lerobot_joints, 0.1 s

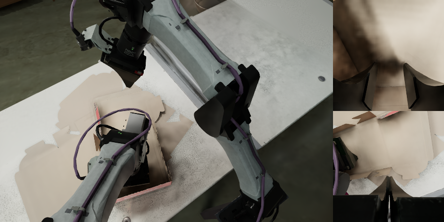R joints 10 135 151 -93 -29 -42, 435 -92 210, 11 51 -85, 83 -52 -20, 0. L joints -42 113 74 -54 -9 -110, 256 -8 20, 7 15 -99, 93 -37 1, 43. Camera 99 -1 685, 39 -25 -89, -54 -84 0
{"right_j1.pos": 9.9, "right_j2.pos": 135.0, "right_j3.pos": 151.3, "right_j4.pos": -93.2, "right_j5.pos": -28.8, "right_j6.pos": -41.7, "right_grip.pos": 0, "left_j1.pos": -41.9, "left_j2.pos": 112.9, "left_j3.pos": 73.9, "left_j4.pos": -54.1, "left_j5.pos": -9.4, "left_j6.pos": -110.5, "left_grip.pos": 50}

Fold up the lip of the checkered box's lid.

{"right_j1.pos": 12.5, "right_j2.pos": 135.7, "right_j3.pos": 149.9, "right_j4.pos": -95.9, "right_j5.pos": -23.9, "right_j6.pos": -54.6, "right_grip.pos": 0, "left_j1.pos": -41.6, "left_j2.pos": 113.5, "left_j3.pos": 73.3, "left_j4.pos": -55.5, "left_j5.pos": -9.3, "left_j6.pos": -110.6, "left_grip.pos": 50}
